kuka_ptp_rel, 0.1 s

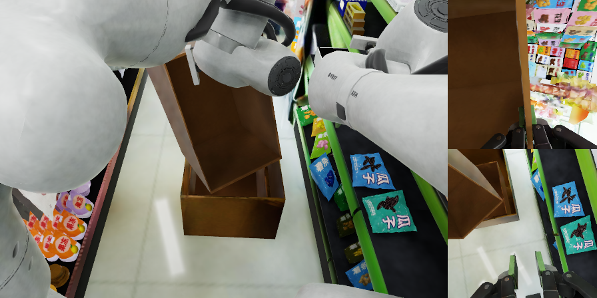R joints -12 -39 4 -157 9 144 -7, 436 -277 804, 44 -2 -90, -9 -100 -2, 29. L joints -24 3 -6 -120 98 132 137, 660 4 875, 90 32 -28, 17 32 93, 8. Camera -127 3 1286, 70 -2 -71, 0 -100 3

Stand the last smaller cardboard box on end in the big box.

R: GRIP(28.8)
L: PTP_REL {A1 0.07, A2 -0.04, A3 0.07, A4 -1.01, A5 5.25, A6 1.31, A7 -2.07}
L: GRIP(0.0)
